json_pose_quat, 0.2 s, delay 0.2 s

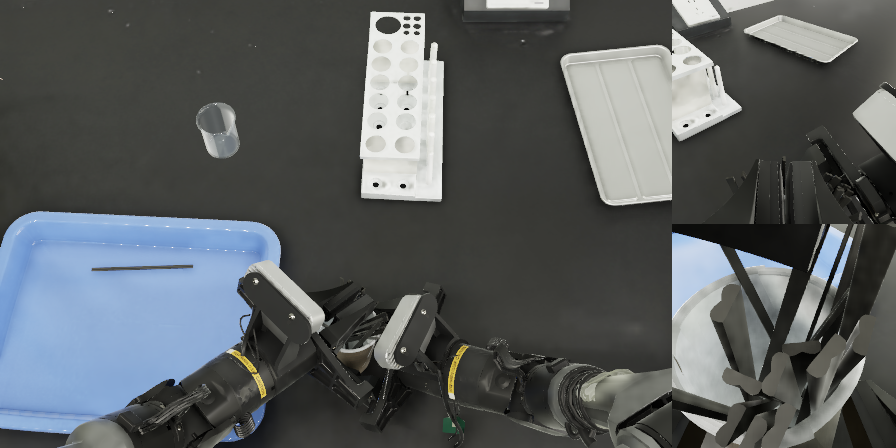R 311 22 44, 37 83 -41, 91 -41 -2, 54. L 321 19 133, 68 -65 -34, -70 -72 0, 1. Camera 5 -3 862, 48 5 -87, 4 -100 -4
{"right": {"position": [0.311, 0.022, 0.044], "rotation": [0.301, -0.708, -0.450, -0.455], "gripper": 0.054}, "left": {"position": [0.321, 0.019, 0.133], "rotation": [0.215, 0.757, -0.308, 0.534], "gripper": 0.001}}

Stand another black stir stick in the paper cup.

{"left": {"position": [0.322, 0.015, 0.143], "rotation": [0.226, 0.742, -0.306, 0.552], "gripper": 0.000}}
